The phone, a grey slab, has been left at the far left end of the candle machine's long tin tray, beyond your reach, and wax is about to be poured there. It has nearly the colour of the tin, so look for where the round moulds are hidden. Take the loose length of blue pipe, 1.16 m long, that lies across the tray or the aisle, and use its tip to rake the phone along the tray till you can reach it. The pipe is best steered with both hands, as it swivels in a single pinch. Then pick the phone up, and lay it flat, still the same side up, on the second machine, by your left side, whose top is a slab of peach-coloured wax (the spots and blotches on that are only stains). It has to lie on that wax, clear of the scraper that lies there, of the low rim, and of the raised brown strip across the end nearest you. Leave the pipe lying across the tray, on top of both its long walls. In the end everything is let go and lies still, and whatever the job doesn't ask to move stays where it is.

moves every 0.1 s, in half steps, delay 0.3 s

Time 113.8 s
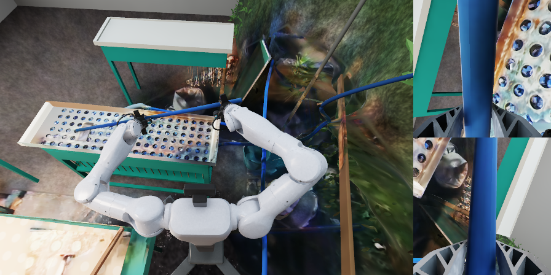C559 R517715433479555581469418548022e580665324 L406761443506562579527575439022e377725319

L508510497
L508510497
L508510497
L506508496
L505508498
L503508497
R481498510 L487508506
R464498520 L471508514
R467498528 L475506525
R486498531 L491504529
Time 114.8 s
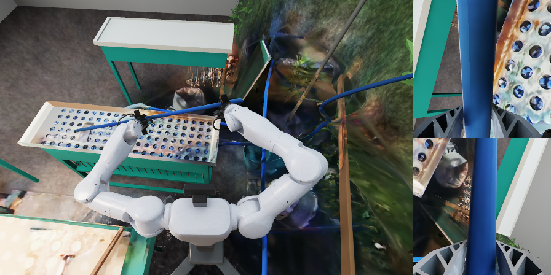C559 R517715433480555581469418548022e580665324 L406761443506561579526575439022e377725319

R518498520 L522502515499500497490
R540498507499502497490 L546502503498502495490
R562496501 L567502494498506495490
R566492502498502499490 L575500491498506495490
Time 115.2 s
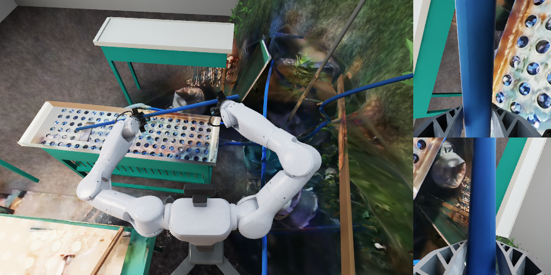C559 R514715439479554581469418547022e577665327 L403762447506562578527575439022e378726322

R570490502498504499490 L576500492496506494490
R571488505498504499490 L578500492496506494490
R569488504498504499490e533520483 L577498490498506495490
R569490504499504497490e532522485 L577500490498506493490
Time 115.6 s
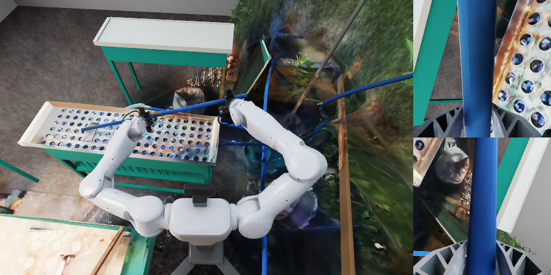C559 R525714439482556581468419549022e581666324 L414761447510562578527573438022e379727325

R568490503 L576500492497506492490
R569490504498502499490 L577500490496506494490
R569490504498504499490 L578500488496506494490
R569490504499504497490 L578500488496506494490
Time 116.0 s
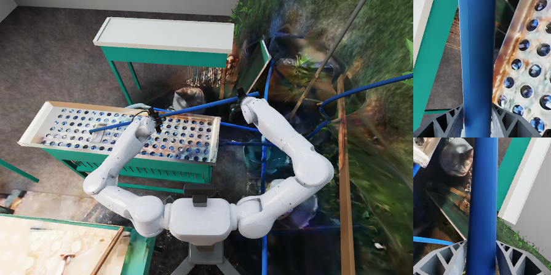C559 R539713439484558580467420551022e587669321 L429760446514562577528572437022e382729329

R569490504499504497490 L577500490497506492490
R569490504 L579500490498508493490
R568490501498502499490 L577502490498506495490
R568490501496504499490 L578502488496506494490
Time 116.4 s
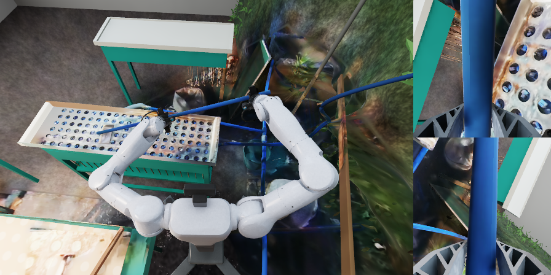C559 R555711440487559579466422553021e592672317 L445759444520563575530569434022e386731335

R568490503 L578500488496506494490
R568490503499504497490e519522497 L578500488496506494490
R569492504e518522498 L579502486497508492490
R562492505500502500490 L572502488498506495490
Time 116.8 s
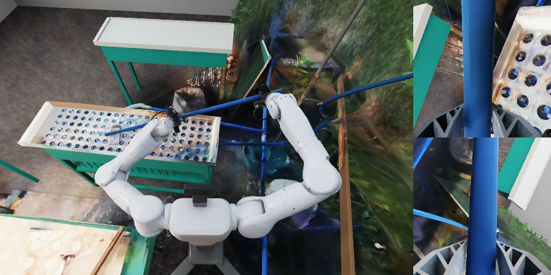C559 R569709440489561578466424555021e594674315 L459759443524562574530568433022e391733340

R538496502 L547504491
R532496502499502497490 L540504490497504497490
R532494502 L540504492497504497490
R533496503 L542504491497504497490
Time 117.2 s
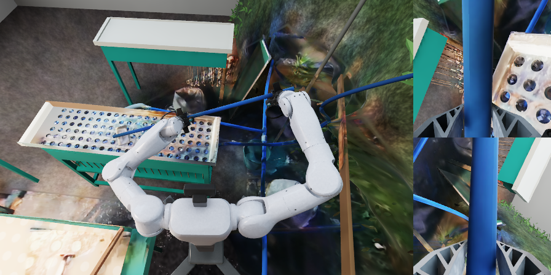C559 R580708441492562578465425556021e597677314 L471758441528562573531567432022e396734344

R525498501 L535506492
R513500501 L522506494
R510500502498500499490 L517506494497502497490
R510498502 L517506494
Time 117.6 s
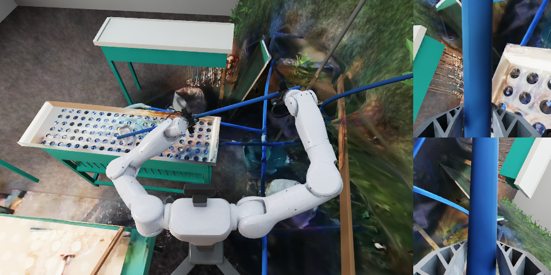C559 R587707441493562578465425556021e597677314 L478757441531561573531566431022e399735347

R510498502 L519506495e504490506
R508500501 L517506496e503488508
R508500501 L515508495
R511500500498500499490 L517506494496502499490
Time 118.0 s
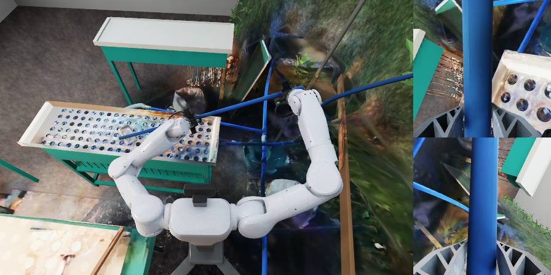C559 R590707441494563578465426557021e597678314 L481757440532561572531565431022e401736348

R506500500 L513508494
L506508496
R496498500 L503506497
R496498500 L503506497
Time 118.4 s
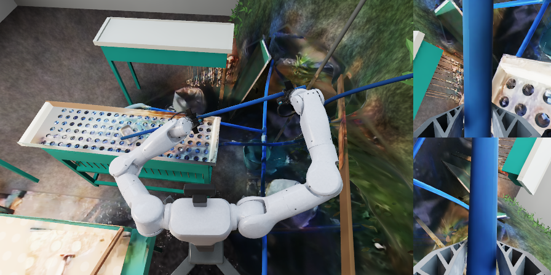C559 R593707441494563577465426558021e597678315 L484757440533561572532565431022e402735349

R495498502 L503506497
R496500500 L501506496
R496500500 L501508496
R496500500 L502508494
R496500500 L502508494
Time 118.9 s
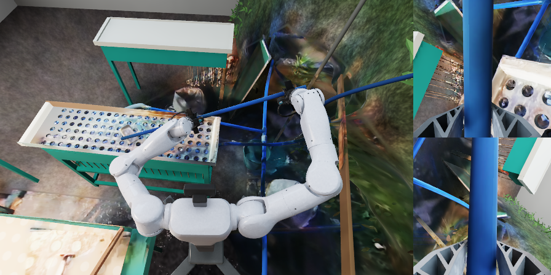C559 R593707441494563577465426558021e597678315 L484757440533561572532565431022e402735349

R499522508500498506490 L498506495498506499490
R502544516497496512490 L491506494500510500490
R503562519494496515490 L485504494501510498490
R507568520494498515490 L484496496503510497490
R506562517495498513490 L485492500503510497490
R505558515496498511490 L487490501503508499490
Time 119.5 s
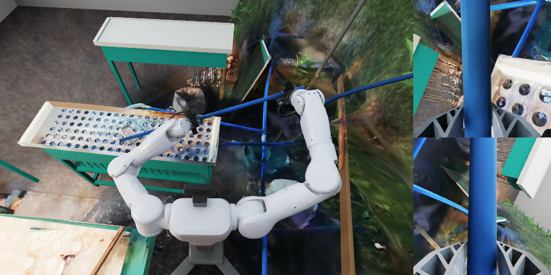C559 R593712444488563576468425557021e597680318 L483759439537562570528564429022e399734348

R503536508498500506530 L490488503
R506520500497502501530 L497488503
R507508498497502501523 L499486504
R507508498497502501505 L498488506
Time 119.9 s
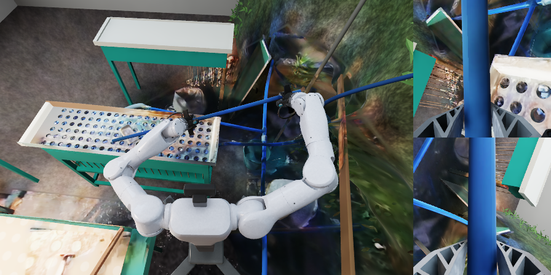C559 R592721447482563575472423558026e598683321 L480760438541561568525564427022e396734345

R507508498 L498488506
R505508498 L497490503
R505506498 L497492503
R505506498500500500534 L484496502
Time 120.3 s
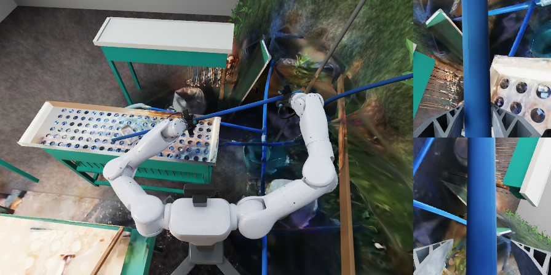C559 R593721447482564575473424558049e598683322 L480759438541561568525564427022e396734345

R503504497500500500534 L470498501
R502500494500500500520 L449504499495494502490
R503494493 L439510497488488504490
R504488489 L432508499485484505490
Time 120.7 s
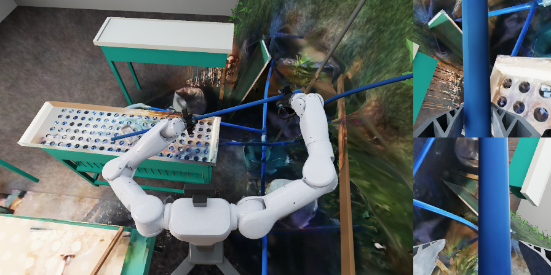C559 R593722447482564575473424559080e598683321 L477758439541560569525565428022e395733344

R504486484 L430506502484484507490e484470492
R506482479 L428514502483482506490e487470495
R508478475 L428516502483480506490
R508472473 L431524501479478505490
